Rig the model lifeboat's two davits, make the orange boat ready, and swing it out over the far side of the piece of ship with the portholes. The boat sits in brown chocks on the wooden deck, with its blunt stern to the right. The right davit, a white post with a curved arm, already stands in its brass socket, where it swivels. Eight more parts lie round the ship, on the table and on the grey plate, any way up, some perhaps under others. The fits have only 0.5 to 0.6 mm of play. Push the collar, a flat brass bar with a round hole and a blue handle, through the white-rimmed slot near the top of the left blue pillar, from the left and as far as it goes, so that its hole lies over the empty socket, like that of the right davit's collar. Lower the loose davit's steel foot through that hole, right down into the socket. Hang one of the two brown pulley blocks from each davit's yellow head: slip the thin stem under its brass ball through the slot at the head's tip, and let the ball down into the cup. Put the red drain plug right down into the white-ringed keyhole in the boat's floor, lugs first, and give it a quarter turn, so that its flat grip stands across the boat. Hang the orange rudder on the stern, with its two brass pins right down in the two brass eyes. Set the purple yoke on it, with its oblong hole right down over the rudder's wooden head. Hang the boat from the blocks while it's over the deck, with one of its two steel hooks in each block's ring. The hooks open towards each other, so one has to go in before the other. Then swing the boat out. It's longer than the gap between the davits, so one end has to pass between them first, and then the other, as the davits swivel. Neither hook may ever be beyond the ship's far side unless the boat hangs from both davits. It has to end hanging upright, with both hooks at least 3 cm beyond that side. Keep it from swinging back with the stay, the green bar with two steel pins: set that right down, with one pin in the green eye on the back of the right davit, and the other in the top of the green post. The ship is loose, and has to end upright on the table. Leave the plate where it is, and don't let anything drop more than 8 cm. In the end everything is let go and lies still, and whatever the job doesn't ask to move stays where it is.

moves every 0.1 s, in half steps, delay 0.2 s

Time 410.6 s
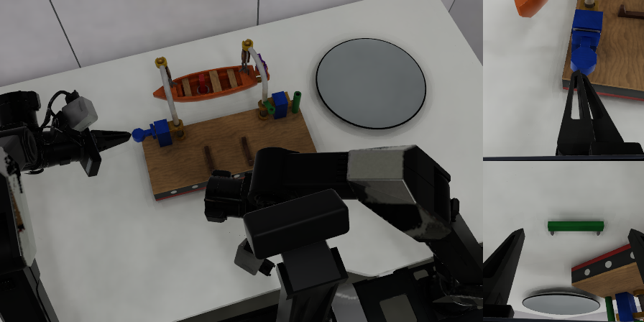C563 R513711329510597520413499549089 L447705367581542540544500410000

L511500499
L509498499
L507500498
L507500498
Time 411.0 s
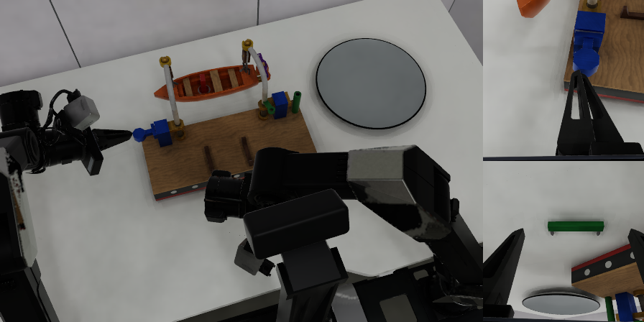C563 R513711329510597520413499549089 L447705368581542541545500411000

L507500498
L507498498
L507500498
L500500500
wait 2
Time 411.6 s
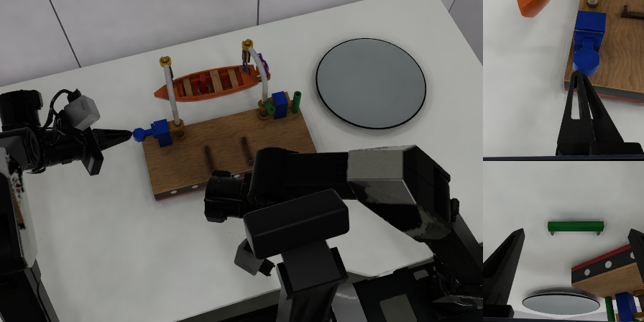C563 R513711329510597520413499549089 L447705368580543541545501411000

hold
hold
R507512513
R513524525503500499500
